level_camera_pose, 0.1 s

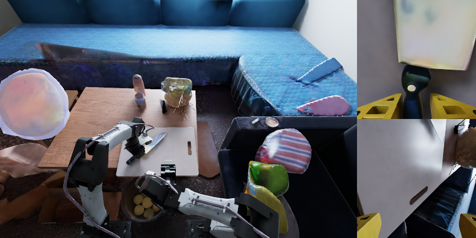R -30 718 274, 0 55 84, -2 -84 55, 66. L -211 813 397, -1 100 -3, 78 -1 -63, 23. Camera 830, 2 78 63, 100 -2 0
R492679318500555584498416555066 L447703349499600497578499437023

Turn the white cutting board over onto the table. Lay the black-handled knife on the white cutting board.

R490677318495557582494418556067 L448705349500600498578499438000
